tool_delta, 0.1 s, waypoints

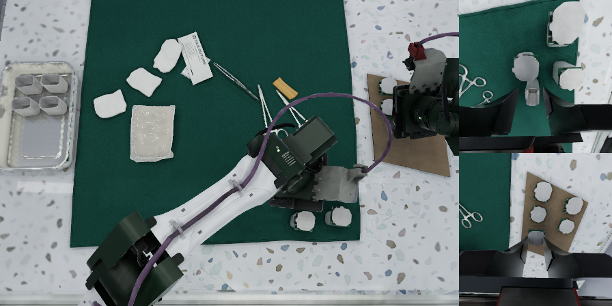R 339 785 259, -9 87 48, 99 1 17, 34. L 109 810 130, 40 91 -7, -17 0 -99, 53. Camera 843, -2 97 24, 100 2 0

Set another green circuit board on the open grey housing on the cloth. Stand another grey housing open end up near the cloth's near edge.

R500500500500499500489 L519500477500529505501
